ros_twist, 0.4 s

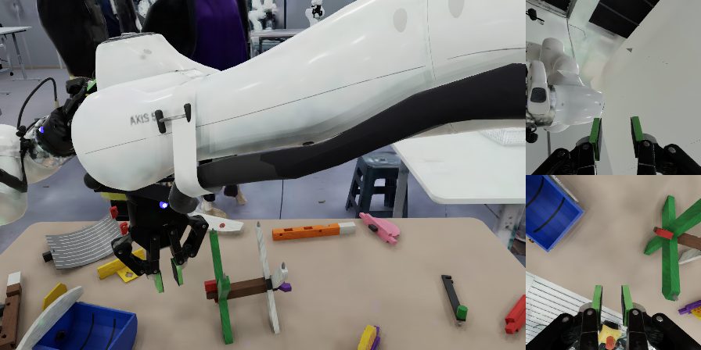R 364 134 175, 0 1 -100, 52 -85 -1, 25. L 524 249 415, -35 -76 55, 60 26 75, 36. Camera -90 -28 567, 90 3 -44, 3 -100 -2

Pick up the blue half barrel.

right_twist: {linear: {x: -0.002, y: 0.101, z: -0.063}, angular: {x: 0.00, y: 0.00, z: -0.72}}
right_gripper: {position: 0.024}
left_twist: {linear: {x: 0.000, y: 0.000, z: 0.000}, angular: {x: 0.00, y: 0.00, z: 0.00}}
left_gripper: {position: 0.035}
